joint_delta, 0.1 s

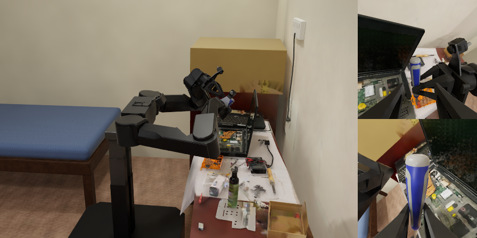R joints -94 24 75 -112 -128 -31 26, 505 107 220, 20 89 -40, 75 -41 -52, 20. L joints 80 -40 -33 137 71 78 -87, 489 149 289, 71 -56 -42, -35 -81 47, 44. Torso joints 200. Base. Camera 503 -1645 807, -12 93 -34, 99 12 0

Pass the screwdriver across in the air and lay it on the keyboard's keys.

R500499499499500500500480 L500500500499500494512501
